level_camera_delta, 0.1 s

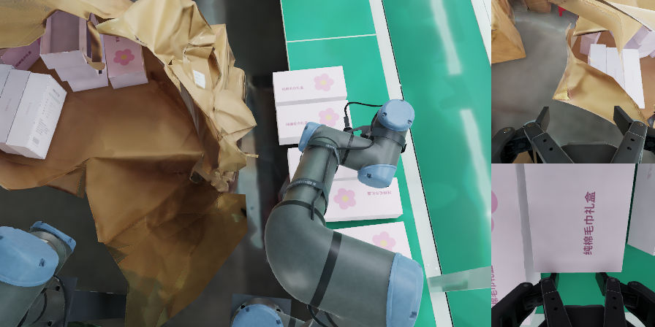R 285 1185 404, 0 100 0, -7 0 100, 53. L -838 801 401, 2 87 49, 100 2 -7, 87. Camera 1228, -5 95 32, 100 6 0

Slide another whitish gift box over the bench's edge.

R485500498500500500500 L500500500
